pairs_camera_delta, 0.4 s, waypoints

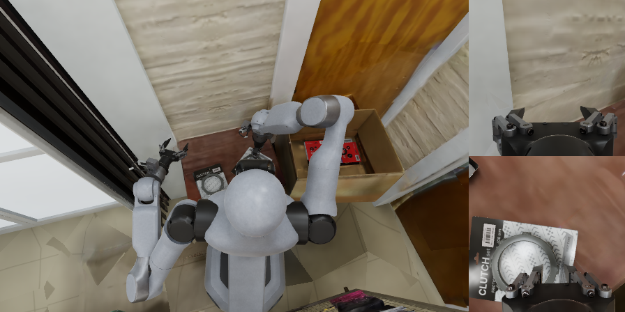R 116 -2 1289, 0 46 89, 44 -80 42, 34. L -260 -71 1175, 29 -69 67, 96 24 -17, 90. Camera 1165, -2 -45 -89

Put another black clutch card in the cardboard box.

R: position x=+0 y=+0 z=+1 rotation rx=+0.0 ry=+0.1 rz=+0.0 grip=-5
